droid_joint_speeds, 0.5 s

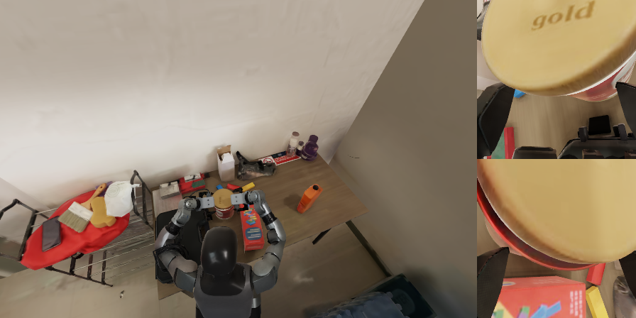R joints -77 -36 27 14 -3 18 77, 371 -21 173, 24 65 -72, 90 14 42, 82. L joints -64 58 -25 -9 -14 37 -64, 352 88 175, 41 -64 -65, -89 -14 -43, 82. Camera -127 -39 1082, 66 0 -75, 2 -100 1

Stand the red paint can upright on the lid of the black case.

[-0.37, 0.09, 0.02, 0.06, 0.05, 0.20, 0.19, 0.00, -0.13, 0.31, 0.23, -0.20, -0.18, 0.36, -0.17, 0.00]
